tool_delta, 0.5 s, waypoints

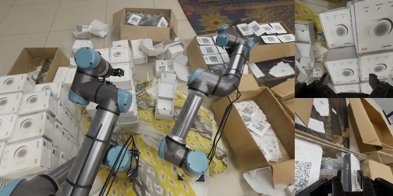R 685 883 839, 56 67 -49, 5 -61 -79, 39. L -191 640 545, 4 86 50, -100 1 6, 87. Camera 1074, 0 85 53, 100 1 0

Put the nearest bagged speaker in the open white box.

R499501514497499499499
